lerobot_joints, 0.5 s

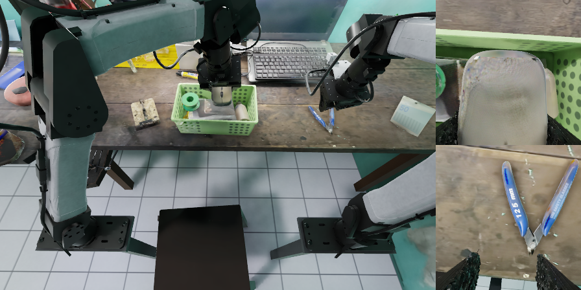R joints -2 94 68 -53 0 -7, 328 -323 93, 18 -1 -98, 8 -100 3, 45. L joints -46 123 115 -66 -9 -44, 359 -14 135, 31 -8 -95, -2 -100 8, 56. Camera -79 -7 551, 52 1 -86, 1 -100 0
{"right_j1.pos": -2.3, "right_j2.pos": 93.7, "right_j3.pos": 67.7, "right_j4.pos": -53.2, "right_j5.pos": 0.1, "right_j6.pos": -7.3, "right_grip.pos": 48, "left_j1.pos": -45.6, "left_j2.pos": 123.2, "left_j3.pos": 115.0, "left_j4.pos": -65.5, "left_j5.pos": -9.5, "left_j6.pos": -44.5, "left_grip.pos": 59}

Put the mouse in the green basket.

{"right_j1.pos": -7.8, "right_j2.pos": 91.0, "right_j3.pos": 64.5, "right_j4.pos": -45.9, "right_j5.pos": -4.3, "right_j6.pos": -13.3, "right_grip.pos": 48, "left_j1.pos": -49.3, "left_j2.pos": 130.0, "left_j3.pos": 124.8, "left_j4.pos": -69.3, "left_j5.pos": -12.2, "left_j6.pos": -46.4, "left_grip.pos": 16}
